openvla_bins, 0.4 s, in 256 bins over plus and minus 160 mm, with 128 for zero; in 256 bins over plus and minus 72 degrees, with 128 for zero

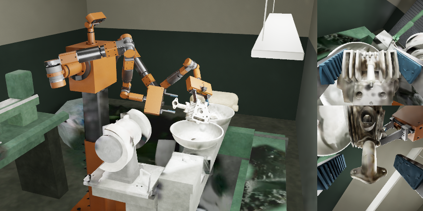R 88 -9 1850, 98 18 -3, 18 -96 20, 85. L 251 -21 1899, 5 77 -63, -86 -29 -42, 74. Camera 880, 0 -94 -34

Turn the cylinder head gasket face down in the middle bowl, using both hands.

162 134 127 127 128 127 216 128 128 128 128 128 128 95
